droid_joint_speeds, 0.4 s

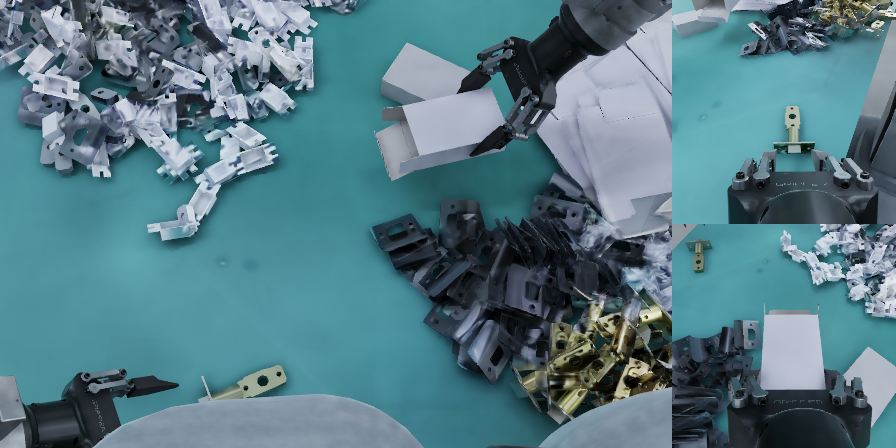R joints 13 74 -78 64 45 -8 -54, 492 90 95, -18 58 -80, 95 30 0, 70. L joints 25 19 83 -102 -38 -36 25, 157 393 58, 33 -63 -70, -89 -46 -1, 43. Camera -7 202 875, 42 4 -91, 5 -100 -2

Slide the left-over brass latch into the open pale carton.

[0.00, 0.00, 0.00, 0.00, 0.00, 0.00, 0.00, 0.38, -0.07, -0.04, 0.08, 0.01, 0.00, 0.04, -0.03, 0.59]
